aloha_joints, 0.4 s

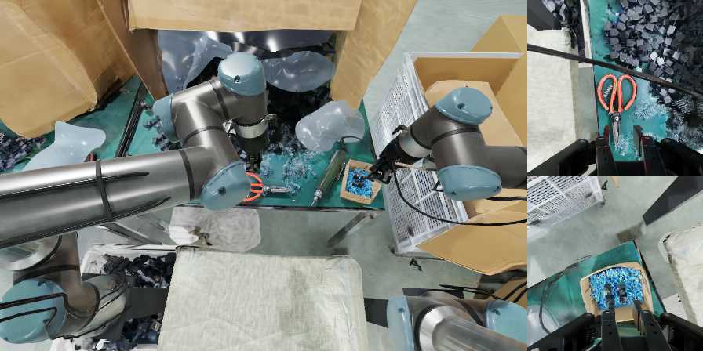R joints 90 -100 130 -125 -83 -65, 384 -310 123, 6 13 -99, -91 42 0, 27. L joints 28 -78 99 -113 -91 32, 375 34 175, 0 -5 -100, 100 -7 0, 36. Camera 57 -7 745, 45 4 -89, 4 -100 -2
[0.483, -1.353, 1.726, -1.977, -1.594, 0.552, 0.41, 1.568, -1.737, 2.275, -2.173, -1.442, -1.129, 0.31]

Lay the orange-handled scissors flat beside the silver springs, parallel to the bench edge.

done
